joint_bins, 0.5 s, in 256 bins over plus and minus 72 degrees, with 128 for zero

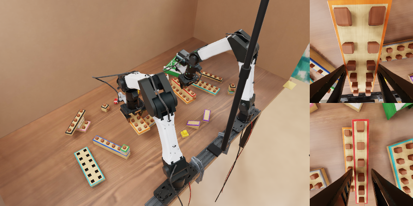R joints 8 105 64 -35 4 16, 370 -213 57, 25 -4 -97, -16 -99 0, 42. L joints -13 113 84 -61 -1 -3, 359 175 81, 0 0 -100, -16 -99 0, 63. Camera -251 601 912, 52 -48 -70, -68 -73 0

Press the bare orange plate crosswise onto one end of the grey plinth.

128 128 128 128 128 128 109 120 135 114 143 128 113 135
